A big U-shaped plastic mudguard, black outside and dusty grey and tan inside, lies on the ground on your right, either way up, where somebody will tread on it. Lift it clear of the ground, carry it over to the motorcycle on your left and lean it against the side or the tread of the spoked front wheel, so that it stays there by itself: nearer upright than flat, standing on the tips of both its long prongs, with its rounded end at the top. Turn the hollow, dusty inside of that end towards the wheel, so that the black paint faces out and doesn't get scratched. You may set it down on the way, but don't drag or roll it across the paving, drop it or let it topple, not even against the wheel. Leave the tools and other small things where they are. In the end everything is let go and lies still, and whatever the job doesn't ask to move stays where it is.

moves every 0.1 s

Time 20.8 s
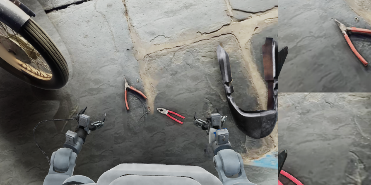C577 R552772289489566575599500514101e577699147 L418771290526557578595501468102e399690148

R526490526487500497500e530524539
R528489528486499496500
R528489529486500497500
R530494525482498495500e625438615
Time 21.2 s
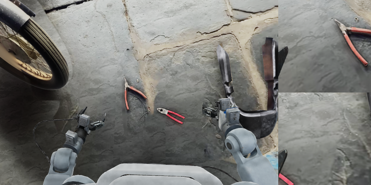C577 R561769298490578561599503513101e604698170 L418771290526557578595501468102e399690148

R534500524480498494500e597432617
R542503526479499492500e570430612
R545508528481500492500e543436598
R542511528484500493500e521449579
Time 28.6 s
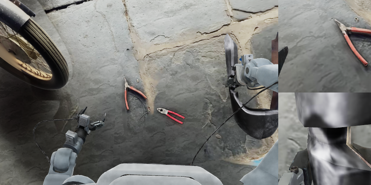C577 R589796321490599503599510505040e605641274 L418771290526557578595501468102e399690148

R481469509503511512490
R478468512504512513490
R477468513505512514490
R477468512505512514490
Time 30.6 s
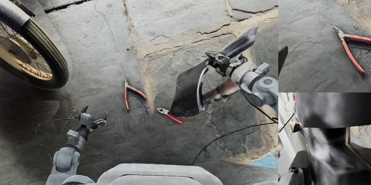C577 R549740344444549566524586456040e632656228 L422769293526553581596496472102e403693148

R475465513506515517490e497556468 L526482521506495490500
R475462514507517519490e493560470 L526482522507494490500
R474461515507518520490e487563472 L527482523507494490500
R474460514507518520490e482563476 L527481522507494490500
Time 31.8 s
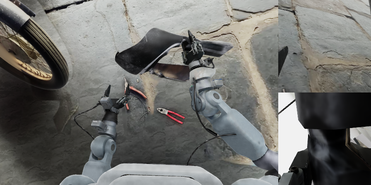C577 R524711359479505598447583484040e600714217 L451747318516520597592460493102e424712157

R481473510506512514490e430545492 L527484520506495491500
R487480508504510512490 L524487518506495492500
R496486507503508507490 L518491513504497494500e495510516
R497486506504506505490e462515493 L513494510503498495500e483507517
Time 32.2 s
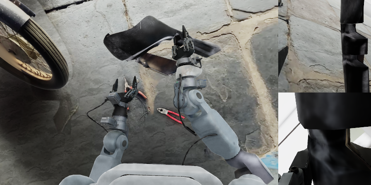C577 R518706361492499600435576496040e579726216 L459742324511511599587451496102e426717163

R496486504504504504490e463513491 L513493509503498496500
R497491503502503505490 L513495508502498496500
R501492503502503503490 L510496507502498497500e488505514
R501490502502503502490 L506497506501498498500e479504516
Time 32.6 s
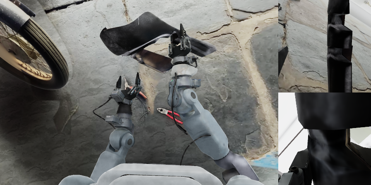C577 R516704362496497600431573499040e569730215 L463740327508508599585447497102e423720168

R501490501502502502490 L507498504501500499500
R499489501502502502490 L507497503501500498500
R499489502503502502490 L506498504501499498500e491503510
R498489502503502502490 L506497504501499498500e489503512
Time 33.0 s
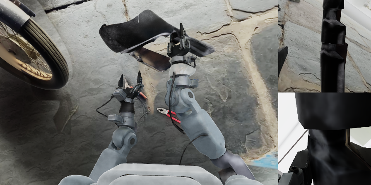C577 R516704363498496600430571502040e566730215 L465738328507506600584445498102e420721172

R498490502502501502490 L506497504501500498500
R499491501 L504499502
R501491500
R501492500 Le496500503
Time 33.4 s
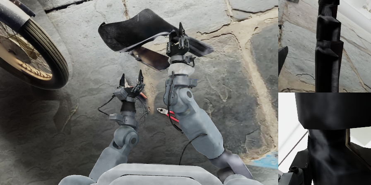C577 R515703363499496600429570502040e565731216 L466738329507506600583444497102e419721174

R501492500 Le496500503
R501492500
R501494500
R501496500
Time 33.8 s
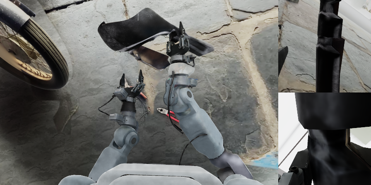C577 R515702363499495600429570503040e565731216 L466738329507506600583444497101e418721174

R501498500
hold
hold
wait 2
L500500506500500501486
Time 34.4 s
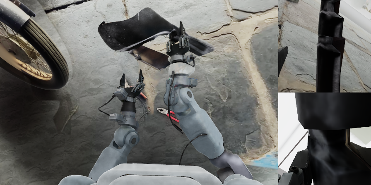C577 R516701363499495600429570503040e565731216 L466738329507506600583444497100e418722175

L500501512500500501486
L500501523500500500490
L500502531e496511532
L499501537e494512538
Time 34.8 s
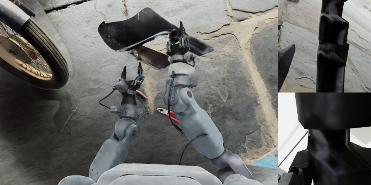C577 R516701363499495600429570503040e565731216 L466739339507506600583444498088e419725184

L501501537500500502500
L501502536
L501502532
L500502523e495503525
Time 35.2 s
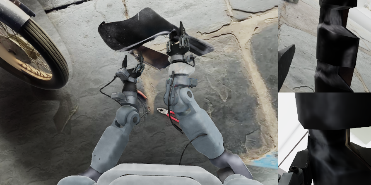C577 R516701363499495600429570503040e565731216 L467739352507506600583445498088e420729196

L499502519e492501523
L501501517
L501501515
L501501512
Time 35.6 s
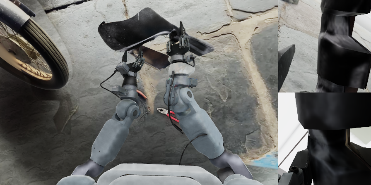C577 R516701363499495600429570503040e565731216 L467740358506506600584445498088e418729203

L501501510e494499513
L501500507e492498512
L501500506
L501501506
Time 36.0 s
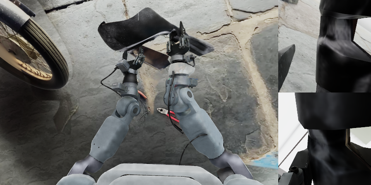C577 R516701363499495600429570503040e565731216 L467740361507506600584445498088e417729207

L500501507
L501500507
L501500505e494498509
L501500502500500501460e494498507
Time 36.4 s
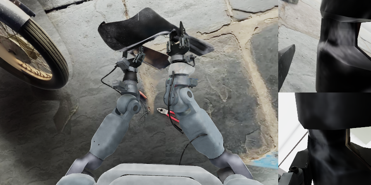C577 R516701363499495600429570503040e565731216 L467740363506506600583445498083e417729210

L501500501500500501460
L502500500500500500460
L501500500500500500460
L501500500500500500460
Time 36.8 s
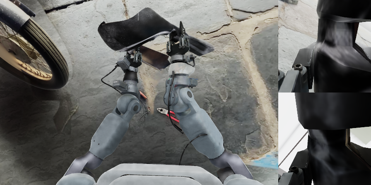C577 R515701363499495600429570503040e565731216 L468740363506506600584445498042e416729211

L500500500500500500460
L499500500500500500460
L500500500500500500460
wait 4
R500500500500500500540
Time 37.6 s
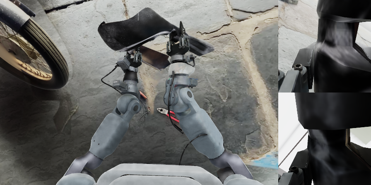C577 R515701363499495600429570503041e565731216 L468740363506506600584446498041e416729211

R500500500500500500540
R500501500500500500540
R499506501499500499527 L500495501
R499507501499500499512 L500494501
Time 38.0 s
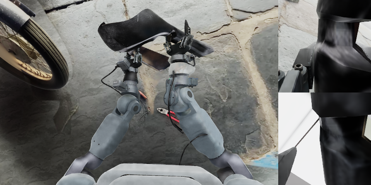C577 R516700363499493600429570504085e565731216 L467742363506507600584446499041e416729210

R499506500499500500505 L500495501
R499504500 L500495501
R499503500 L500497501
R499502500
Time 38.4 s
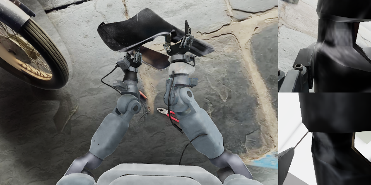C577 R516701363499494600429570504088e565731215 L467741363506507600584446498041e416729210

R499501494
R500501489
R500501477
R502500469
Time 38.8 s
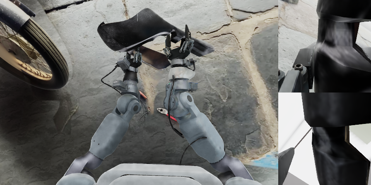C577 R516702357499494600429570504088e566731211 L467741363506506600584446498041e416729211

R500501464
R501500463 Le493498504
R501501463 L497500498e490497502
R502501464e504495463 L495501495498500501490
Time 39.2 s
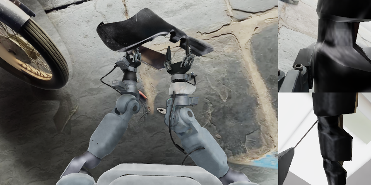C577 R516703343499494600429570504088e570729198 L466740363506507600584446498041e414728211

R508502468e507493464 L490503489497499501490
R516503473 L485503486496498502490
R527504481 L477504482494497503490
R532505486 L474503479494497502490
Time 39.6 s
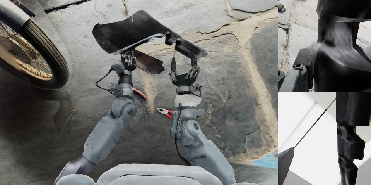C577 R522705333499494600428570503088e575725185 L459742358503513599586449504041e409726206

R536506488 L472503477494497502490
R536506488e514484470 L472504477494497503490
R535506488e508485469 L472504477494497503490
R534506489 L472503477493497503490
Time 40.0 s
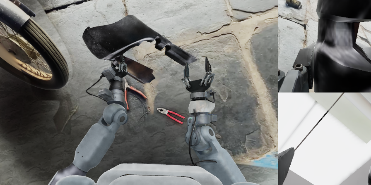C577 R535708328499494600428570503088e580719174 L447744349498522598588453512041e401721199

R526504492 L471503477493497503490e488489478
R518502494 L471502477494496503490e489489478
R509499497e493498488 L471504476494496503490
R504499499e487501491 L472504476493497503490
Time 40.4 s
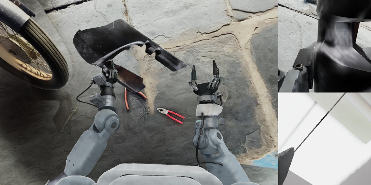C577 R541709326499494600429570503088e582716169 L435745341492531595589459521041e396716191

R502498500 L471504477493497503490
R502498500 L471503478494497503490
R501498500 L471504477493497503490
R501498500e492502496 L471504476493496504490e490484481
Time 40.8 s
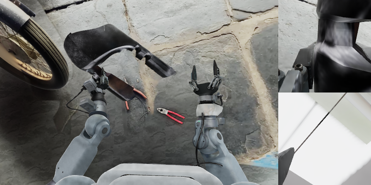C577 R541709326499494600428570503088e580716168 L425747333487538592589464527041e390710186

Re491502496 L471503477494496504490e492485481
L471504476493497503490
L470504476493497503490
L470503477494497504490
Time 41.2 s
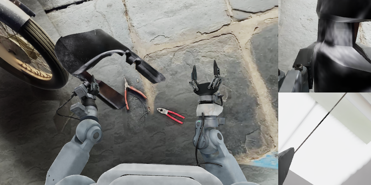C577 R541709326499494600429570504088e579716167 L413748325481545587589471534041e385703179

L471505477493497504490
L470505476493496503490
L470504477493496503490
L470504477493497504490
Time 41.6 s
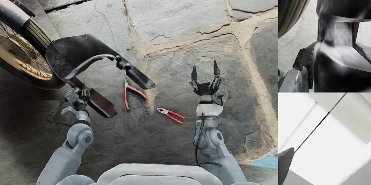C577 R541709326499494600429570504088e578716167 L400750315474553581589480542041e381695173

L470504477493497504490e496482485
L470504476493497504490e498484484
L470504476493496503490
L470504476493496503490
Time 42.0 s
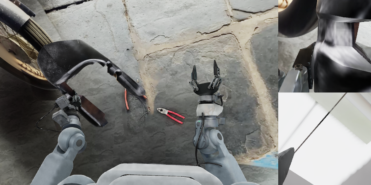C577 R541709326499494600429570504088e578716167 L388751306468559574587488547041e380688167

L469504476493496504490
L469505476493497504490
L470505478493497504490
L470506480494497504490
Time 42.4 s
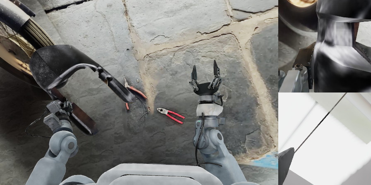C577 R541709326499494600429570504088e578716167 L377753298462563568586496551041e379682164

L470509487495497503490
L471512492495497502490
L473515504496498502490
L475517512498499502490
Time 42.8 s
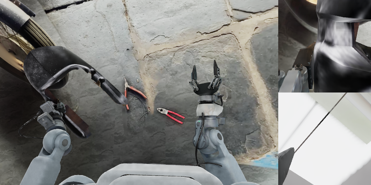C577 R541709326499494600429570504088e578716167 L367757298459565564585501553041e377681165

L479517516
L483517514
L486514512
L490510507
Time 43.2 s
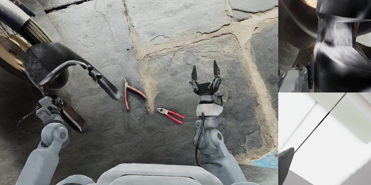C577 R541709326499494600429570504088e578716167 L361762304458565564584502553041e375684171

L491508505
L493507506
L493507506
L493507504
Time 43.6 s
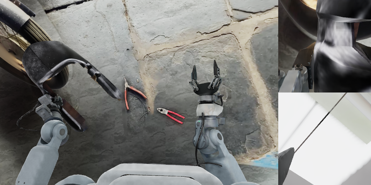C577 R541709326499494600429570504088e578716167 L360764307458565564584502553041e374686174

L493506503
L495504501
L495504502
L495506503
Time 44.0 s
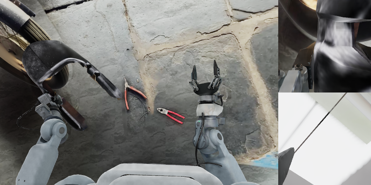C577 R541709326499494600429570504088e578716167 L358765308458565564584502554041e374687175

L494505503
L496503501
L497502499
L498502498
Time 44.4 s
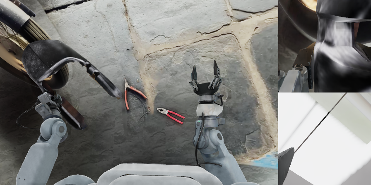C577 R541709326499494600429570504088e578716167 L358766309458565564584502554041e374687176

L498502498
L498502498
L498502498
L498501499
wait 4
L498500503499500499490
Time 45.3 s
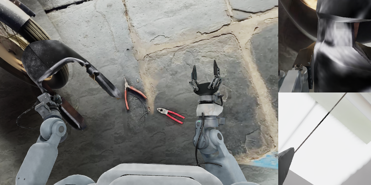C577 R541709326499494600429570504088e578716167 L357767309458566563584502554041e374687177

L495500507
L492498510
L493499510
L494501509499500499490
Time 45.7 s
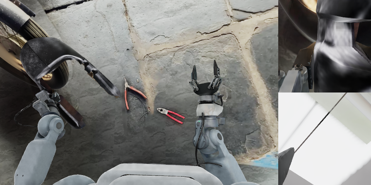C577 R541709326499494600429570504088e578716167 L355767312458566562584502554041e373687180

L494500509
L493498510
L500500500
L500500500
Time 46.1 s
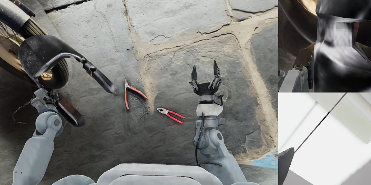C577 R541709326499494600429570504088e578716167 L353767313459567562584502554041e372688182

hold
L499498503
hold
L500501499
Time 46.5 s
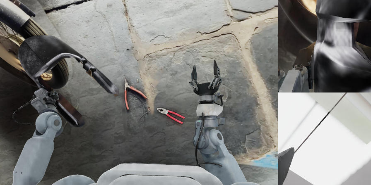C577 R541709326499494600429570504088e578716167 L353767313459567562584502554041e372688181

L500503497499500501490
L500503496
L502504497
L503506497
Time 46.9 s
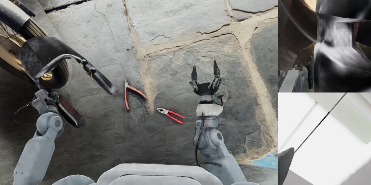C577 R541709326499494600429570504088e578716167 L353768312458567561584503554041e372688181

L503506497
L502506497
L503506496
L503506496
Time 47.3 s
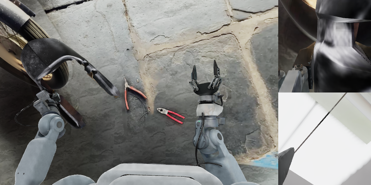C577 R541709326499494600429570504088e578716167 L354770311458567561584503554041e373688181

L503507496
L503507497
L503507497
L502506497
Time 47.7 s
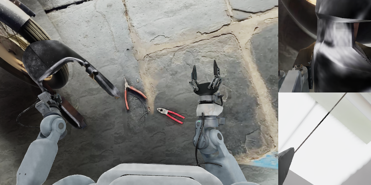C577 R541709326499494600429570504088e578716167 L355772310458567561584503554041e373689180

L502507496
L503507496
L504508495
L500500500500500500490
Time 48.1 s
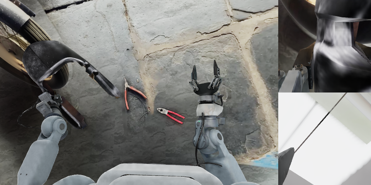C577 R541709326499494600429570504088e578716167 L355772310457566562584504554041e374689180

hold
hold
hold
hold
L500501499500500500540
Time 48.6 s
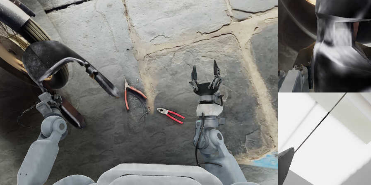C577 R541709326499494600429570504088e578716167 L355772310457566562584503554042e374689180

L500501499500500500540
L500501499500500500540
L501502499500500500524
L501502499500500500510
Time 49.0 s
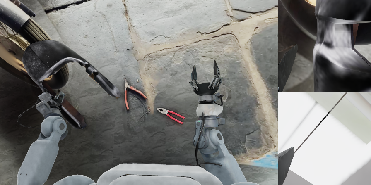C577 R541709326499494600429570504088e578716167 L355772310457566562584503554084e374689180

hold
hold
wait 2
L502497496
L504493494
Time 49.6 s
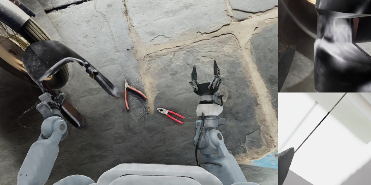C577 R541709326499494600429570504088e578716167 L355772309457566562584503554087e374689179

L509485488
L513480484
L517477480
L518474479
